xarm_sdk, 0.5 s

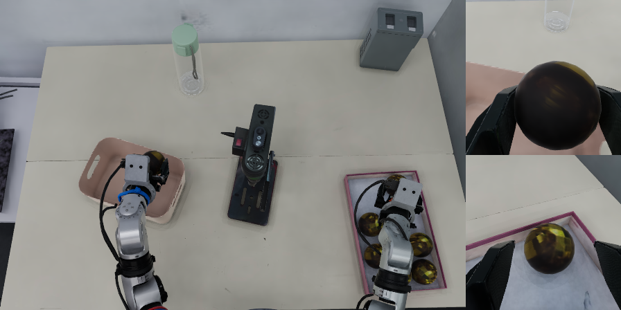R 397 -352 80, 79 -35 -50, -35 -93 10, 68. L 427 247 143, 89 -13 -44, -10 -99 7, 56. Camera 55 58 1079, 39 0 -92, 3 -100 1
right.set_servo_cartesian([397.4, -352.1, 80.3, 168.6, -59.5, -10.9])
right.set_gripper_position(710)
left.set_servo_cartesian([426.7, 247.5, 143.3, 170.5, -63.3, 2.6])
left.set_gripper_position(590)

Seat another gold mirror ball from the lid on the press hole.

right.set_servo_cartesian([397.8, -352.1, 78.6, 170.5, -59.3, -13.5])
right.set_gripper_position(713)
left.set_servo_cartesian([426.7, 247.5, 143.3, 170.6, -63.4, 2.5])
left.set_gripper_position(518)
